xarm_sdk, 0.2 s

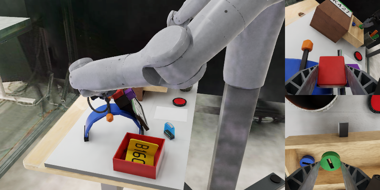R 317 -392 127, 24 4 -97, 2 100 5, 32. L 434 25 188, -5 -79 -61, -79 -34 50, 42. Camera 131 865 680, 20 -85 -49, -97 -23 0
right.set_servo_cartesian([316.6, -392.3, 127.1, 177.2, 13.6, 178.2])
right.set_gripper_position(346)
left.set_servo_cartesian([434.2, 25.1, 188.0, 140.5, -37.7, -40.1])
left.set_gripper_position(455)

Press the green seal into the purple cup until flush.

right.set_servo_cartesian([324.9, -346.0, 149.0, 167.7, 12.2, 160.4])
right.set_gripper_position(0)
left.set_servo_cartesian([434.1, 25.3, 188.0, 140.6, -37.8, -40.2])
left.set_gripper_position(0)
